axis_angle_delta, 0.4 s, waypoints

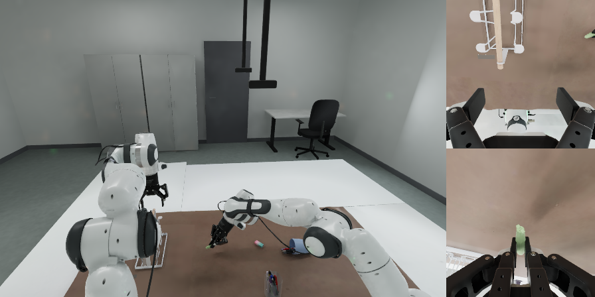R 556 167 55, -16 56 -81, -91 -41 -11, 13. L 513 436 337, -15 -3 -99, 5 -100 3, 88. Camera -411 180 976, 93 -7 -36, -7 -100 0

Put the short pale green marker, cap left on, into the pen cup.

right position: -3.5 -4.0 6.0; rotation: 0.15 -0.50 0.85 31.1; gripper: 0.0
left gripper: 8.8
